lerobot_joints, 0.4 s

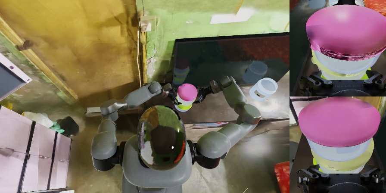R joints -9 39 -49 48 36 21 -75, 499 -323 114, 1 71 -70, 100 -1 0, 102. L joints 16 -80 46 -62 -33 24 34, 496 -244 110, 6 -76 -65, -100 -9 1, 102. Camera -121 40 1343, 46 1 -89, -2 -100 -2
{"right_j1.pos": -9.3, "right_j2.pos": 38.5, "right_j3.pos": -49.4, "right_j4.pos": 48.0, "right_j5.pos": 35.9, "right_j6.pos": 21.3, "right_j7.pos": -75.1, "right_grip.pos": 100, "left_j1.pos": 15.7, "left_j2.pos": -79.8, "left_j3.pos": 46.2, "left_j4.pos": -62.4, "left_j5.pos": -32.8, "left_j6.pos": 24.2, "left_j7.pos": 33.5, "left_grip.pos": 100}

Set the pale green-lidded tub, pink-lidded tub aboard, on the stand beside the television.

{"right_j1.pos": -10.4, "right_j2.pos": 36.7, "right_j3.pos": -50.2, "right_j4.pos": 61.0, "right_j5.pos": 34.1, "right_j6.pos": 14.5, "right_j7.pos": -68.2, "right_grip.pos": 100, "left_j1.pos": 17.7, "left_j2.pos": -70.0, "left_j3.pos": 45.2, "left_j4.pos": -73.4, "left_j5.pos": -33.7, "left_j6.pos": 25.1, "left_j7.pos": 32.6, "left_grip.pos": 100}
